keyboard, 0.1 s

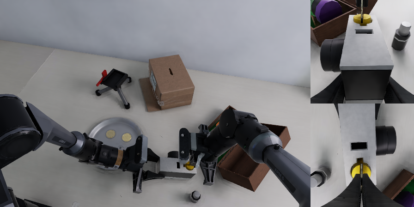R 113 585 230, -28 96 1, 5 1 100, 1. L 15 640 230, 87 49 -3, -4 0 -100, 43. Camera 688, 0 80 60, 100 0 0

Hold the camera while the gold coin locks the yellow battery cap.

R> f3 x1 L> x43
